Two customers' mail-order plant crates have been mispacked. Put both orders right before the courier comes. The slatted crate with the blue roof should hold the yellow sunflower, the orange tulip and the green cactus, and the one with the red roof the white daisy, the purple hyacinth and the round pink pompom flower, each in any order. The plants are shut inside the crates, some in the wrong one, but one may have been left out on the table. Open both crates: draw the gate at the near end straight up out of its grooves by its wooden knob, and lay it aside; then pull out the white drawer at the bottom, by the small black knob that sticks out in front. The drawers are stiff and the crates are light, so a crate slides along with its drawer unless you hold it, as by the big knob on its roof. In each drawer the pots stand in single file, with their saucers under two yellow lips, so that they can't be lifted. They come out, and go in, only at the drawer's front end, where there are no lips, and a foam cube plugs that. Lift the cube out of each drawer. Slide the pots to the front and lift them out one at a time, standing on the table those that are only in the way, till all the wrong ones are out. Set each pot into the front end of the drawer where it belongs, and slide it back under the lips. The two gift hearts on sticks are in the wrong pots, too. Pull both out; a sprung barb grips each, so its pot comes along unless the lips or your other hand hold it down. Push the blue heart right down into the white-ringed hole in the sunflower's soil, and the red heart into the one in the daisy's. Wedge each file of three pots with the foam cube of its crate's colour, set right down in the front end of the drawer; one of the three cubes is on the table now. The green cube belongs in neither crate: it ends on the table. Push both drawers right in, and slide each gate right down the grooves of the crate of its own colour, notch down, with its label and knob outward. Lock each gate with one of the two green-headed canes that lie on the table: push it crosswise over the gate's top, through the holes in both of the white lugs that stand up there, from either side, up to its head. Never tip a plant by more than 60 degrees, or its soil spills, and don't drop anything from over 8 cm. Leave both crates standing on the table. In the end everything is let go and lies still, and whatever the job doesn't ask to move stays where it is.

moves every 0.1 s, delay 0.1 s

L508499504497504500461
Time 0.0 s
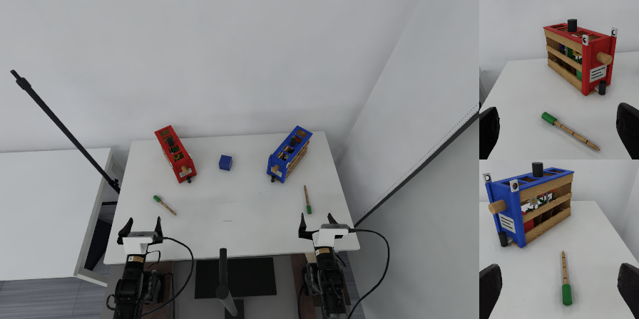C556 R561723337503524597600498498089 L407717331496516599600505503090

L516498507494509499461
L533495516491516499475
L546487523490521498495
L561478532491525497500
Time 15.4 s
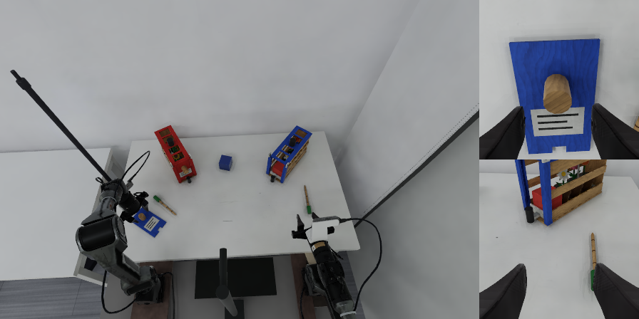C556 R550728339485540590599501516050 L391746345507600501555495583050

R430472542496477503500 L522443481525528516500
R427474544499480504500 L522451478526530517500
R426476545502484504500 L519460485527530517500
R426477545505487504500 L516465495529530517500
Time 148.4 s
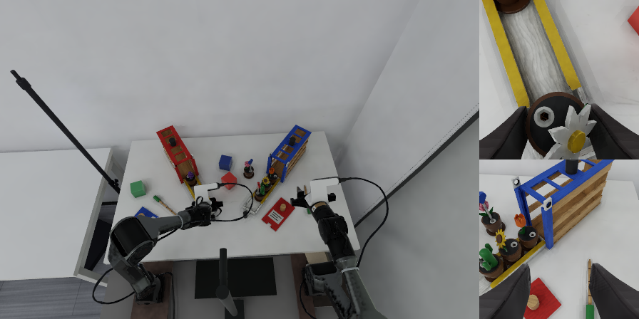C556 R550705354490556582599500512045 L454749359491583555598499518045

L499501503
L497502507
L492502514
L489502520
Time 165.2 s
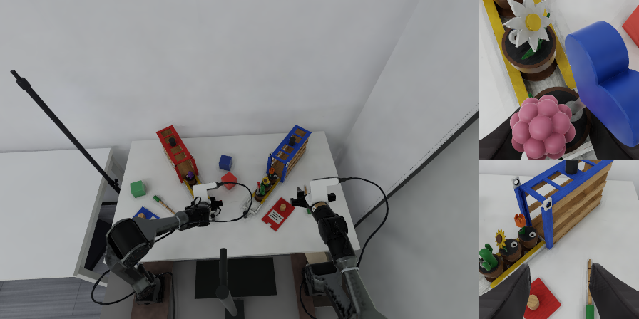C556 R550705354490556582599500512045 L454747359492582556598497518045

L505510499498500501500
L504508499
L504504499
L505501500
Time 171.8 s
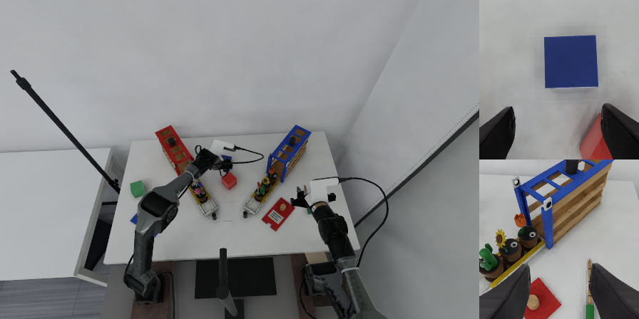C556 R550705354490556582599500512045 L467740403509589545596504473065

L514479513508501492500
L513477513508501492500
L513477512508501492500
L513478512508501492500
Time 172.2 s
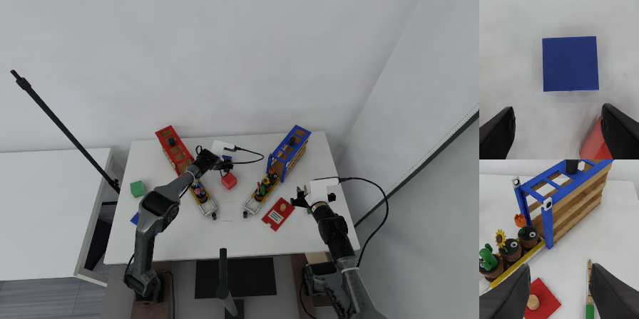C556 R550705354490556582599500512045 L468741404510588546596503473065

L512480510507501493500
L508484507505500495500
L505488504503500497500
L502494501
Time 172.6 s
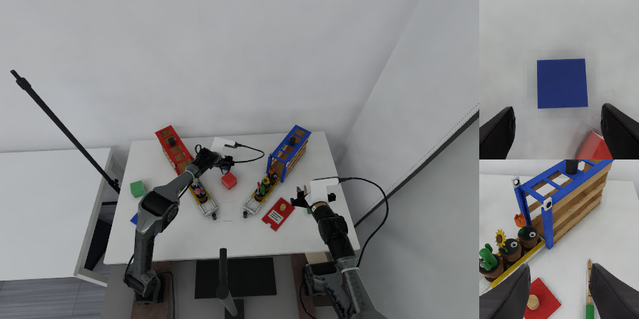C556 R550705354490556582599500512045 L470737407514585551596500473065

L501498500
hold
hold
hold
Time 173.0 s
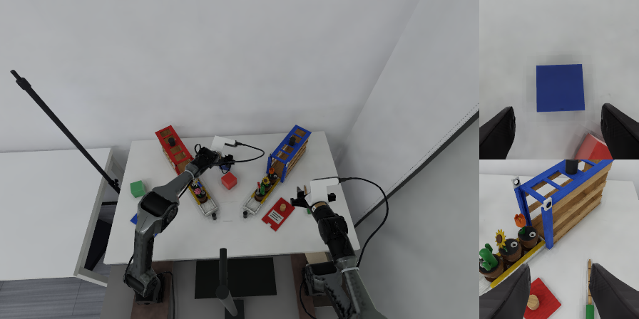C556 R550705354490556582599500512045 L471736407515584552596499473065

L503510501500500500505
L505518504500500500505
L506530510
L504541516
L504539517
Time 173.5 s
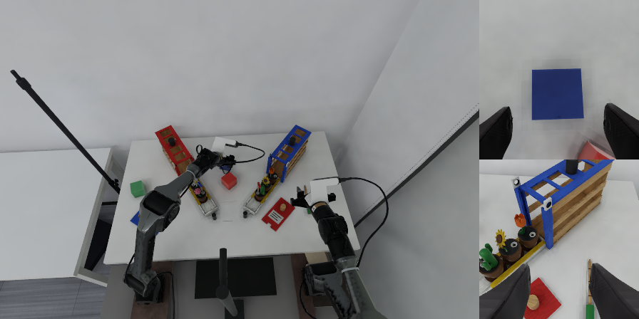C556 R550705354490556582599500512045 L472740409516584552596498473070

L504531516
L502521514
L502516513
L500510509
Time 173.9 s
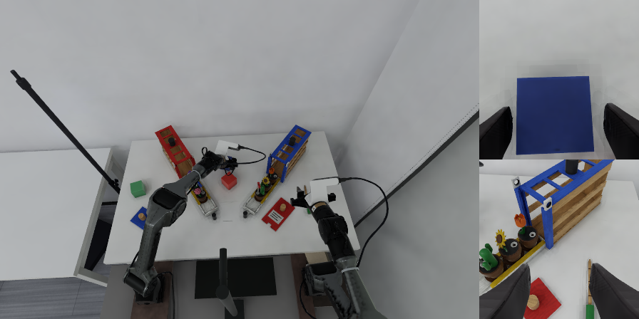C556 R550705354490556582599500512045 L474751413516585551596498473070

L500505505
L499501503
L499500502
L499500502
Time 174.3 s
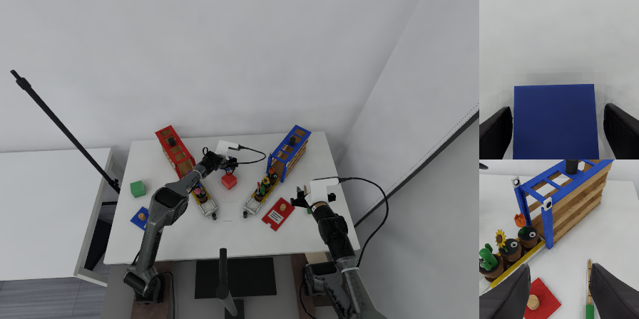C556 R550705354490556582599500512045 L474752414516584551596498473070

L499501502
L499501502
hold
hold
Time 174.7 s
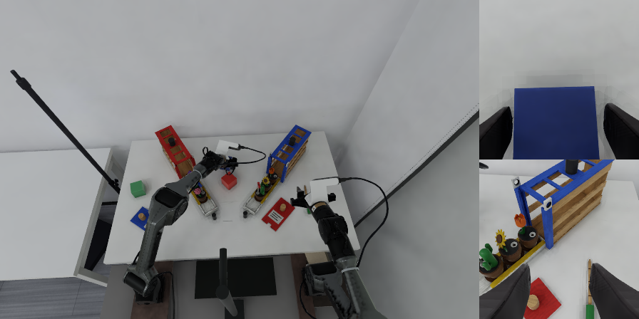C556 R550705354490556582599500512045 L474753415516584551596498473070

hold
hold
hold
L500500499500500500475
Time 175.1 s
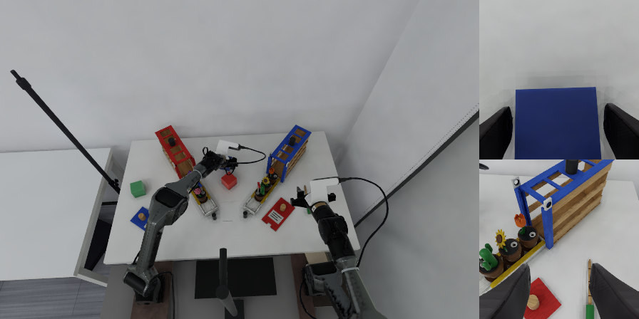C556 R550705354490556582599500512045 L474753415516584552596499473070

L500500499500500500475
L500500499500500500486
hold
hold
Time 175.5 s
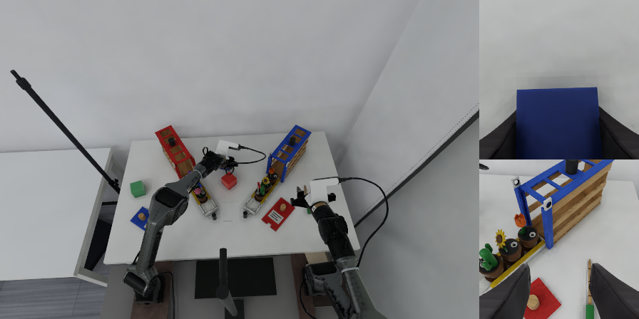C556 R550705354490556582599500512045 L474753415516584552596499473046

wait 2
L500491499501500499500
L500483499502500498500
L499469498504500497500
L499459497505500497500
L493450485504500498500
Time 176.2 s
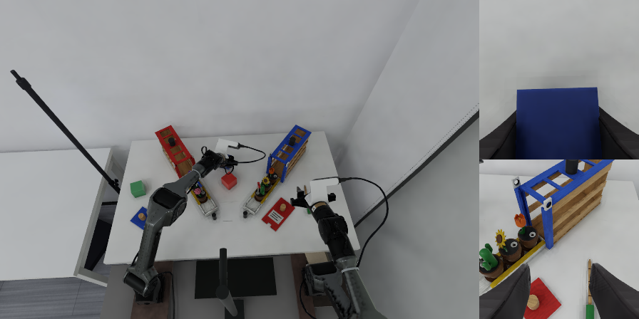C556 R550705354490556582599500512045 L474747415517583554596498473045

L488446473
L488449456499502500500
L491453447498504500500
L508471436496508501500
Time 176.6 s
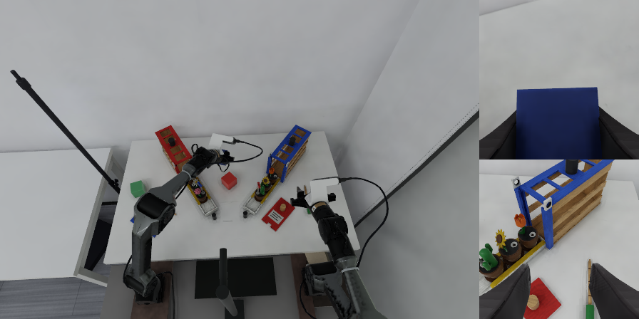C556 R550705354490556582599500512045 L470729406518580557596498473045

L523487430495512501500
L532501425493514502500
L532509424492515502500
L533515426492515503500
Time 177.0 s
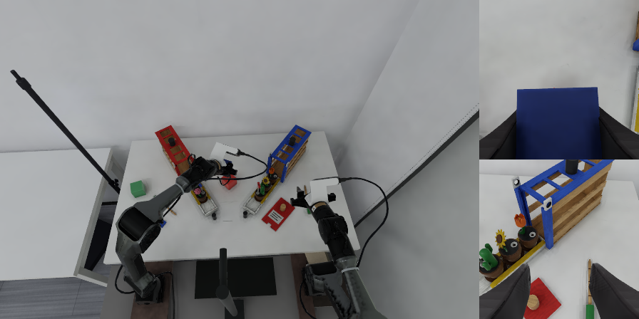C556 R550705354490556582599500512045 L477720385525581552592498460045

L534519428492515503500
L543528440492514503500
L550534452493513503500
L547540468493510503500
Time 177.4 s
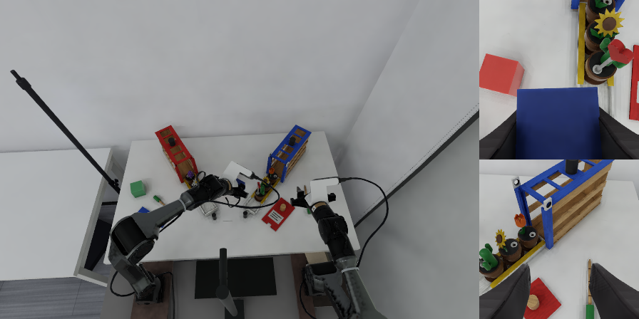C556 R550705354490556582599500512045 L490723364532584543583497444045

L542543479493507504500
L530542491494504504500
L521540496494501505500
L512536501495499505500
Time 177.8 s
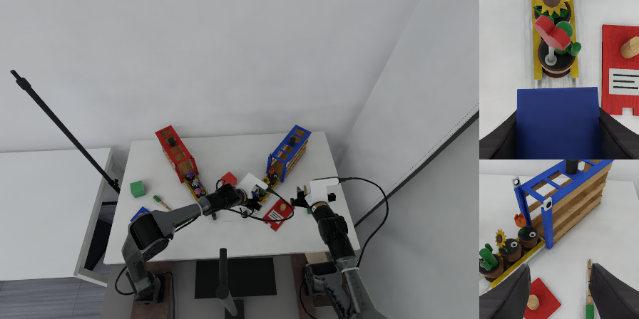C556 R550705354490556582599500512045 L502734359532587536578497437045

L507532503495498505500
L504523501496499503500
L502515500497499502500
L501510499
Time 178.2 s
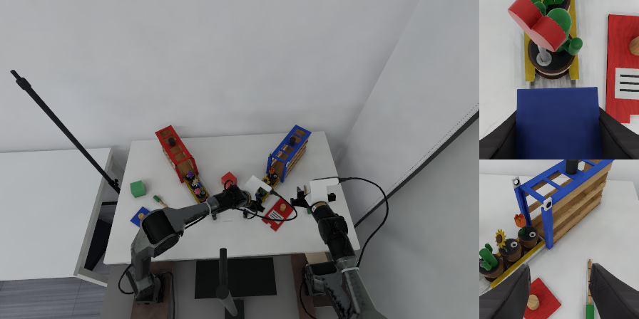C556 R550705354490556582599500512045 L504741359529589534578498438045

L501509499
L501509499
L501509499
L500508499
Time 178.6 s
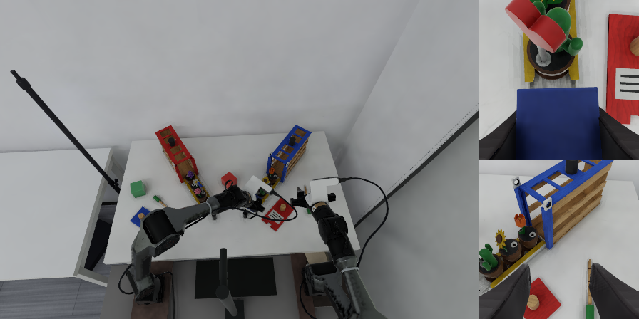C556 R550705354490556582599500512045 L504741360529590534578498438045

L500505499
L500502499
hold
hold
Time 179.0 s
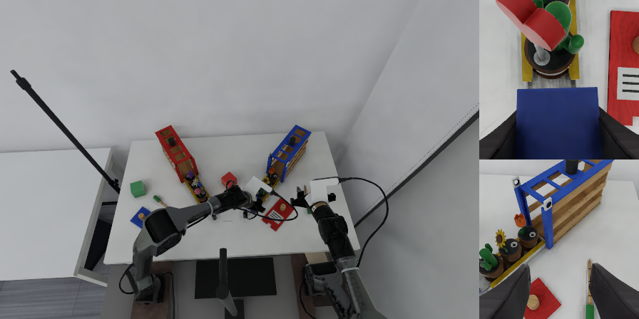C556 R550705354490556582599500512045 L504743360529590533579498438045

hold
hold
L499504502
L499508505499499502500
L499510506
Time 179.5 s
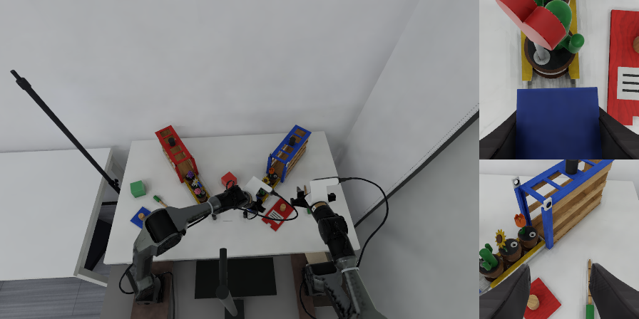C556 R550705354490556582599500512045 L504743359528590532579498438045

L499511506
L499506504
L500502503
L502502502500500500500
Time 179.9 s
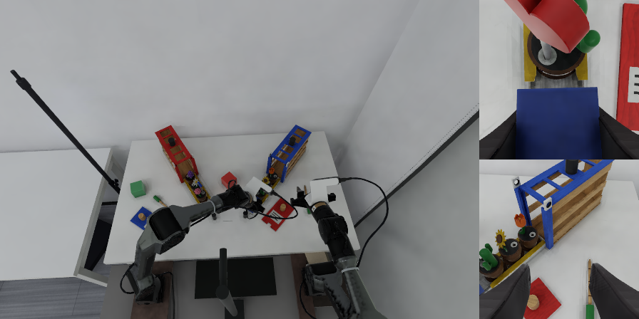C556 R550705354490556582599500512045 L503747361526591531580498440045

L502505502
L503507503
L504507504500500501500
L505505506
